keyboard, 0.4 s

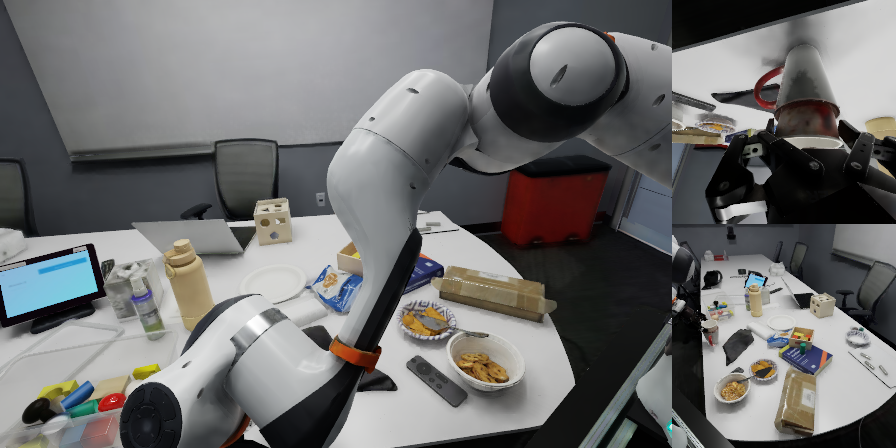R -145 512 421, 11 72 69, -99 0 16, 88. Camera 630, -3 42 91, 100 7 0

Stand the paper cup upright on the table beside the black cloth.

-
